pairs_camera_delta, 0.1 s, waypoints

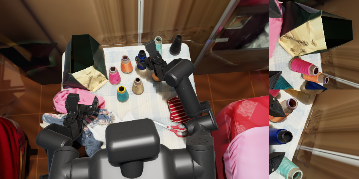R 56 -195 1235, -32 -42 85, 90 -43 12, 79. L -250 27 1149, 8 -56 82, 100 8 -4, 108. Camera 1331, -1 -30 -95

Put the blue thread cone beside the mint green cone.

R: position x=-3 y=-3 z=+11 rotation rx=+0.0 ry=-0.2 rz=+0.1 grip=+1
